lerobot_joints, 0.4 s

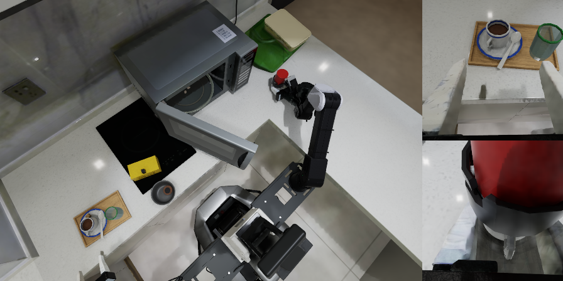R joints -45 145 -46 -75 30 -13, 414 -617 20, 92 -20 -33, -22 -98 0, 52. L joints 42 104 -21 -49 -43 20, 304 474 153, 92 -7 -37, -8 -100 1, 69. Camera 164 69 926, 26 -23 -94, -66 -75 0
{"right_j1.pos": -45.3, "right_j2.pos": 144.9, "right_j3.pos": -46.5, "right_j4.pos": -74.6, "right_j5.pos": 30.1, "right_j6.pos": -13.0, "right_grip.pos": 51, "left_j1.pos": 42.4, "left_j2.pos": 103.7, "left_j3.pos": -21.3, "left_j4.pos": -49.0, "left_j5.pos": -43.2, "left_j6.pos": 20.3, "left_grip.pos": 68}

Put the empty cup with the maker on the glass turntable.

{"right_j1.pos": -44.6, "right_j2.pos": 140.3, "right_j3.pos": -45.4, "right_j4.pos": -71.0, "right_j5.pos": 29.6, "right_j6.pos": -12.7, "right_grip.pos": 12, "left_j1.pos": 42.4, "left_j2.pos": 103.7, "left_j3.pos": -21.3, "left_j4.pos": -49.0, "left_j5.pos": -43.2, "left_j6.pos": 20.3, "left_grip.pos": 69}
